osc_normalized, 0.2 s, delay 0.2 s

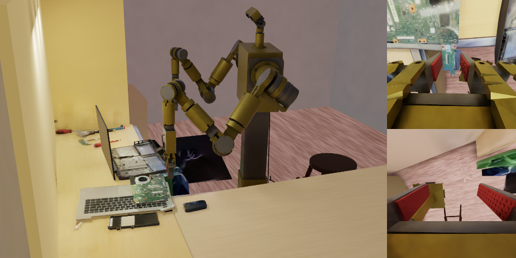R 412 -428 43, -1 2 -100, -4 -100 -2, 83. L 451 512 57, 0 0 -100, 17 -99 0, 33. Base. Camera 437 2147 848, -5 -94 -34, -100 5 0

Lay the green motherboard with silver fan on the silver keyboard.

[0.000, 0.000, 0.000, 0.000, 0.000, 0.000, -1.00, 0.052, 0.008, -0.020, 0.000, 0.000, 0.000, 1.00, 0.000, 0.000, 0.000]
